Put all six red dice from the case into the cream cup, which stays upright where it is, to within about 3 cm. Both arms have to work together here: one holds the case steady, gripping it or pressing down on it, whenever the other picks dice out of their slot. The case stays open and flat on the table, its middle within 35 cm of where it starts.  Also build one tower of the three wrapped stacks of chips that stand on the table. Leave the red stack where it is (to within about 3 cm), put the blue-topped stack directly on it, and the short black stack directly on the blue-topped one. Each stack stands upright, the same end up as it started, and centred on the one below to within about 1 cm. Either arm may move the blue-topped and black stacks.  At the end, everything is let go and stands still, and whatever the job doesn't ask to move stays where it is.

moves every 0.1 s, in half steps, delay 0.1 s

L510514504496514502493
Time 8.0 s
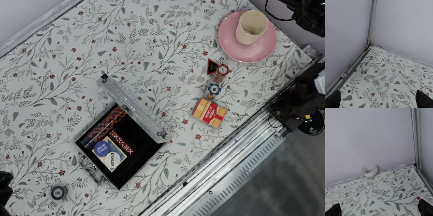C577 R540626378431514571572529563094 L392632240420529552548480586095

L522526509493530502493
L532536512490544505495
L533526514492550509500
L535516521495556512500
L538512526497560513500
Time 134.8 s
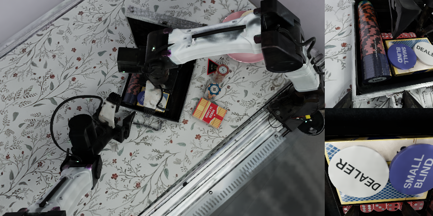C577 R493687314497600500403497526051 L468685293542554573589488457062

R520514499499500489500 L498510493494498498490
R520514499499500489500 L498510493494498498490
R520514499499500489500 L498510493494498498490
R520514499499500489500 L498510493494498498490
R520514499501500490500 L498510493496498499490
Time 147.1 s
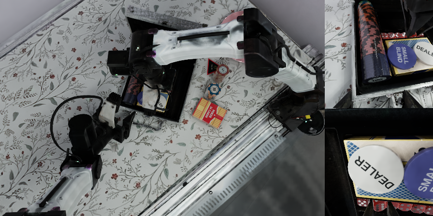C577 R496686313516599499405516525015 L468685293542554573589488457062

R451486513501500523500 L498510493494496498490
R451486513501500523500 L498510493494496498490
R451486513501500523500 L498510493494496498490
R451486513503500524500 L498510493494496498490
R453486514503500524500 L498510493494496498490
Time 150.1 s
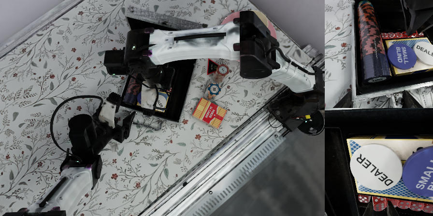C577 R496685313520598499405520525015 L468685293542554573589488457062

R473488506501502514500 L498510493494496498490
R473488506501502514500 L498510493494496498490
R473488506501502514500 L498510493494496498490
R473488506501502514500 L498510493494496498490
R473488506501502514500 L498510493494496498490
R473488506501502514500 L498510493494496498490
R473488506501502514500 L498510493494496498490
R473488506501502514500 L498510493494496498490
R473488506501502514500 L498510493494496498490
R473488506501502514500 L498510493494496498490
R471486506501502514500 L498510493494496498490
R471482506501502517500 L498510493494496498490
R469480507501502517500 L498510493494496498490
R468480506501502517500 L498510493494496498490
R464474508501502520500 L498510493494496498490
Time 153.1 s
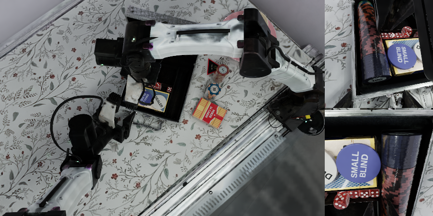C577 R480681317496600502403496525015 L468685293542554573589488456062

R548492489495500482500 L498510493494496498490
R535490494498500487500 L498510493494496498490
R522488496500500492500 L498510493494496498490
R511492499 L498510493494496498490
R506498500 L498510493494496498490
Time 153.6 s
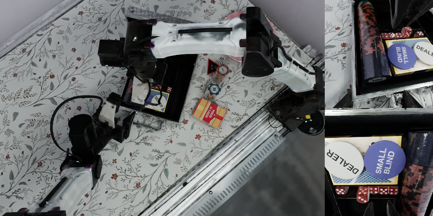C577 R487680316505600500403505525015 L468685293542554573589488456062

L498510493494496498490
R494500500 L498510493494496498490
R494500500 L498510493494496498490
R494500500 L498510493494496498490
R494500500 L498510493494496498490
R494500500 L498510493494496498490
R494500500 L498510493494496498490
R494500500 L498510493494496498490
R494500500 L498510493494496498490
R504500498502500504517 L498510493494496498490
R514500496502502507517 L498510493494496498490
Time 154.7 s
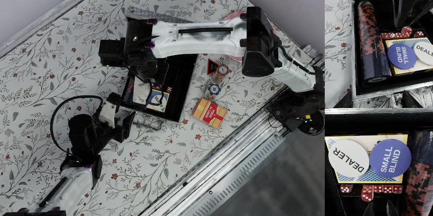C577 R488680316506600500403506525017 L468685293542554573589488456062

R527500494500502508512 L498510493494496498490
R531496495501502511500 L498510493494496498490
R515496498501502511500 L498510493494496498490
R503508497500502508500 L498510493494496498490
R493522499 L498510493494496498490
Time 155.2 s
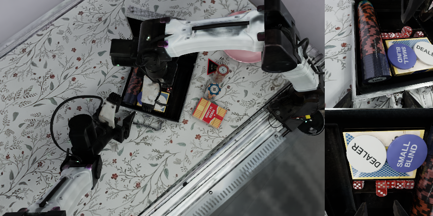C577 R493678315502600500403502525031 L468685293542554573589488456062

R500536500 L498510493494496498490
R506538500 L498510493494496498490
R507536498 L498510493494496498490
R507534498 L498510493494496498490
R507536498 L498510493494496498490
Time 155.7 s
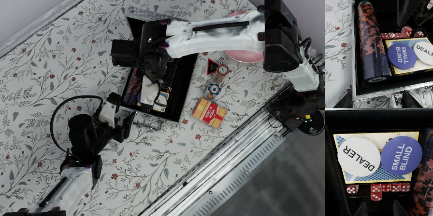C577 R491680315499600500403499525031 L468685293542554573589488456062

R510536498500504494500 L498510493494496498490
R510534498500502494500 L498510493494496498490
R510530498500504494500 L498510493494496498490
R511528499500504494500 L498510493494496498490
R513528501501504493500 L498510493494496498490
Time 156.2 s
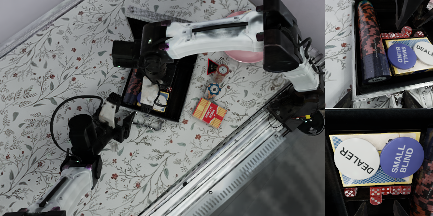C577 R491681315499600500403499526031 L468685293542554573589488456062

R513526501501502493500 L498510493494496498490
R511526499501502493500 L498510493494496498490
R511524499500502494500 L498510493494496498490
R508518500 L498510493494496498490
R506514500 L498510493494496498490
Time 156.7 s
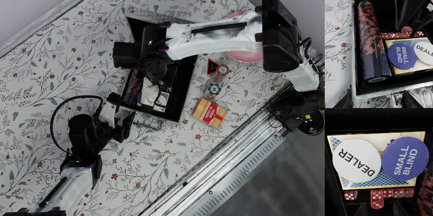C577 R492683315499600500404499526031 L468685293542554573589489456062

R501508501 L498510493494496498490
R500506500 L498510493494496498490
R500506500 L498510493494496498490
R500506500 L498510493494496498490
R500504500 L498510493494496498490
L498510493494496498490
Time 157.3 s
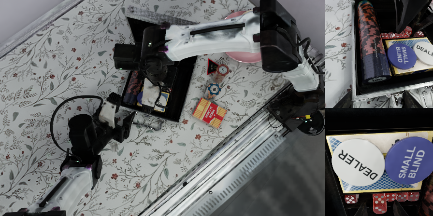C577 R492685315500600500404500527031 L468685293542554573589489456062

L498510493494496498490
L498510493494496498490
L498510493494496498490
R499498499500498500478 L498510493494496498490
R497500497499498501478 L498510493494496498490
R497500497499498501485 L498510493494496498490
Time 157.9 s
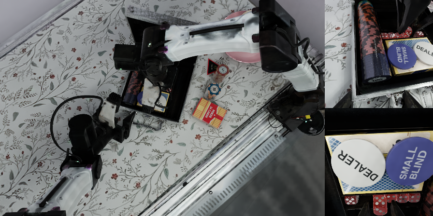C577 R493685315501600500404501527019 L468685293542554573589489456062

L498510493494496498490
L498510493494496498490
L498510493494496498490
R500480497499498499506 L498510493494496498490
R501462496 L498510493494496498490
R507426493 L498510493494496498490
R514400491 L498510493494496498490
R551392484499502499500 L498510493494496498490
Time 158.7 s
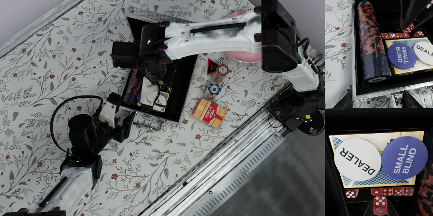C577 R492681315500600500404500527014 L468685293542554573589489456062

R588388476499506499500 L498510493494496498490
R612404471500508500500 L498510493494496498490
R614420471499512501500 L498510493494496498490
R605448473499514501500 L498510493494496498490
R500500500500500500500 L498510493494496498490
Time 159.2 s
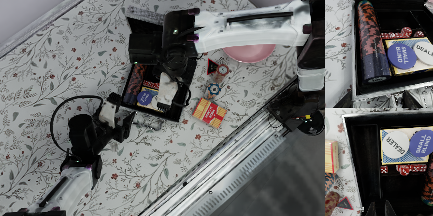C577 R506666312501600500404501529010 L468685293542554573589489456062

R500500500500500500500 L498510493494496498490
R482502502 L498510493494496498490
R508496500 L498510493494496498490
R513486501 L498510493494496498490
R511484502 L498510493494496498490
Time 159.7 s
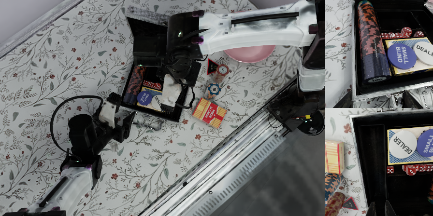C577 R507667311502600500405502530010 L468685293542554573589489456062

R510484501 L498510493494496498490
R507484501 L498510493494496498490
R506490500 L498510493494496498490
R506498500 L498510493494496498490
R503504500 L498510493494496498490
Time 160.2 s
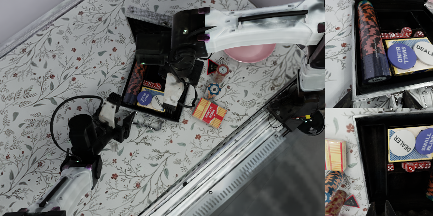C577 R508665311500600500405500530010 L468685293542554573589489456062

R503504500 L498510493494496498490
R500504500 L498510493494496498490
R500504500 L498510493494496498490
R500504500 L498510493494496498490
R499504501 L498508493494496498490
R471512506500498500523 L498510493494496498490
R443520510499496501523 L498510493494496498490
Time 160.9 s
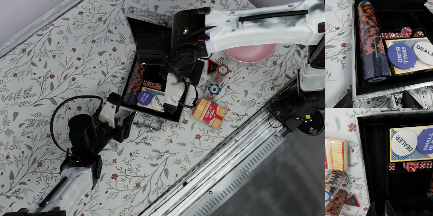C577 R509665311501600500404501529013 L468685293542554573589489456062

R420536515499494501516 L498510493494496498490
R409550518500494503500 L498510493494496498490
R423550520 L498510493494496498490
R440552519499498501500 L498510493494496498490
R453548517 L498510493494496498490
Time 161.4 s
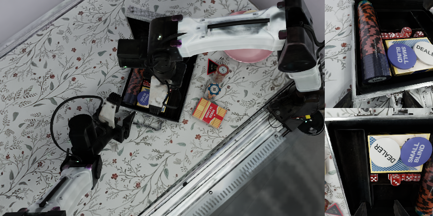C577 R498673312503600500403503526032 L468685293542554573589489456062

R463544515 L498510493494496498490
R467540510499500507500 L498510493494496498490
R471536509499500507500 L498510493494496498490
R476536508 L498510493494496498490
R485534508 L498510493494496498490
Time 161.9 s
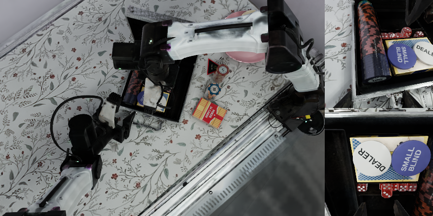C577 R494678313502600500403502524032 L468685293542554573589489456062

R491538508 L498510493494496498490
R492538506 L498510493494496498490
R491540508 L498510493494496498490
R491542508 L498510493494496498490
R491540508 L498510493494496498490
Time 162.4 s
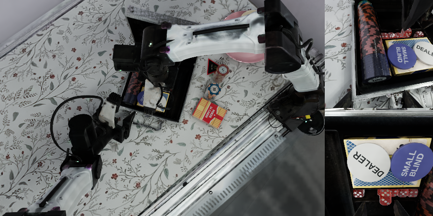C577 R493681313502600500403501524032 L468685293542554573589489456062

R492534506 L498510493494496498490
R492526506 L498510493494496498490
R491522508 L498510493494496498490
R492520506 L498510493494496498490
R492520506 L498510493494496498490
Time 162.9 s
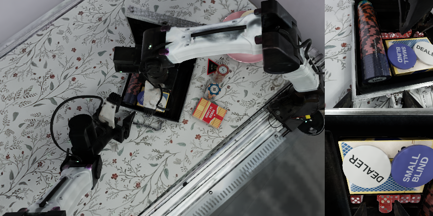C577 R493684313501600500403501524032 L468685293542554573589489456062

R493520507 L498510493494496498490
R495518506 L498510493494496498490
R495510503 L498510493494496498490
R496502499 L498510493494496498490
R497498497 L498510493494496498490
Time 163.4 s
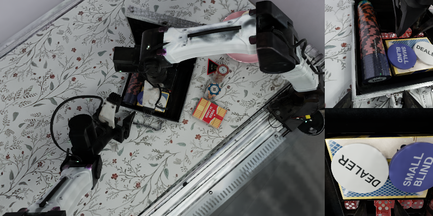C577 R493686314502600500403502525032 L468685293542554573589489456062

R498498496 L498510493494496498490
L498510493494496498490
L498508493494496498490
R500498497500500500476 L498510493494496498490
R499498499500500500476 L498510493494496498490
R499498499500500500484 L498510493494496498490
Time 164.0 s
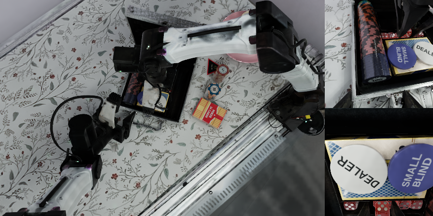C577 R492686314502600499403502525019 L468685293542554573589489456062

R499498499500500500495 L498510493494496498490
R499498499500500500495 L498510493494496498490
R499498499500500500495 L498510493494496498490
L498510493494496498490
L498510493494496498490
R500480500 L498510493494496498490
R500462500 L498510493494496498490
R503438500 L498510493494496498490
R508422500 L498510493494496498490
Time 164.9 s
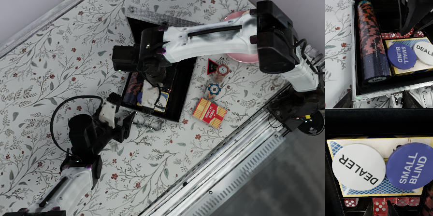C577 R492684314501600499403501525014 L468685293542554573589489456062

R536402492501504499490 L498510493494496498490
R562384488 L498510493494496498490
R588394482500508500490 L498510493494496498490
R602408481500512503490 L498510493494496498490
R612438476500514500490 L498510493494496498490
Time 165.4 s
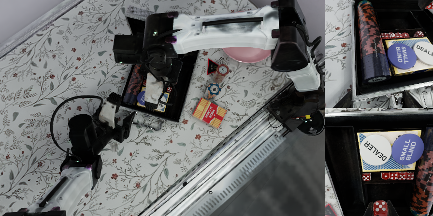C577 R498671314502600499404502527014 L468685293542554573589489456062

R577468480500510500490 L498510493494496498490
R570480479500510500490 L498510493494496498490
R572484479500512503490 L498510493494496498490
R591482476500514503490 L498510493494496498490
R565474481500510508490 L498510493494496498490
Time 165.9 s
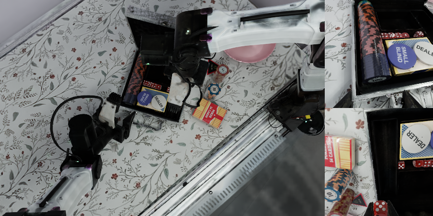C577 R515666311506600499406506532014 L468685293542554573589489456062

R560472487501512511490 L498510493494496498490
R566480489500514508490 L498508493494496498490
R589488491502516504490 L498510493494496498490
R566486492502512504490 L498510493494496498490
R561484509502514507490 L498510493494496498490
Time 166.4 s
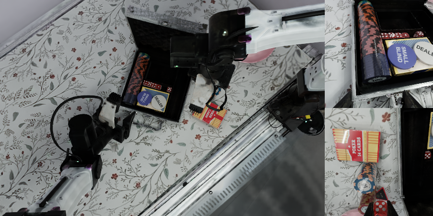C577 R529663309504600499408504539014 L468685293542554573589489456062

R564490527500518506490 L498510493494496498490
R583498542500522500490 L498510493494496498490
R576494562500524503490 L498510493494496498490
R565492574500524503490 L498510493494496498490
R563498580500522500504 L498510493494496498490
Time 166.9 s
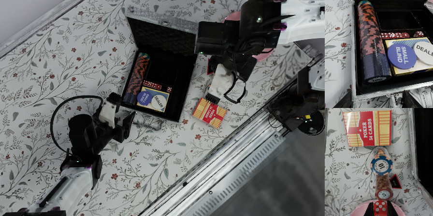C577 R541660315500600499413501549014 L468685293542554573589489456062

R548504554500512497500 L498510493494496498490
R548504551500508497490 L498510493494496498490
R548504554500508497490 L498510493494496498490
R558502570501512499490 L498508493494496498490
R550502555501510499490 L498510493494496498490
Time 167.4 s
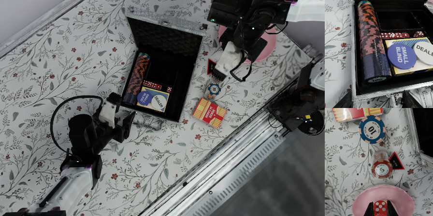C577 R548660328500600499420501561014 L468685293542554573589489456062

R548502551501506499490 L498510493494496498490
R548502554500506497490 L498510493494496498490
R556504569501510496490 L498510493494496498490
R548504554501510496490 L498510493494496498490
R543504551501506496490 L498510493494496498490
